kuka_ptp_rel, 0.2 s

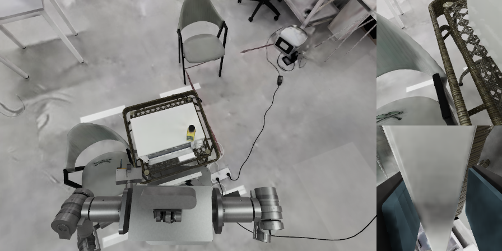R joints 82 -74 13 71 -111 -27 47, 136 -60 85, 56 71 -44, -48 -15 -86, 26. L joints -47 -80 146 -107 99 71 -80, 252 325 182, 88 24 -41, 13 -95 -28, 82. Camera 59 -47 1412, 34 -1 -94, 0 -100 2

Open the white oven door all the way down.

R: PTP_REL {A1 1.64, A2 -0.34, A3 -2.62, A4 -3.49, A5 -1.95, A6 -2.66, A7 4.46}
R: GRIP(26.0)
L: PTP_REL {A1 0.50, A2 0.53, A3 0.62, A4 1.11, A5 1.98, A6 -0.11, A7 -2.21}
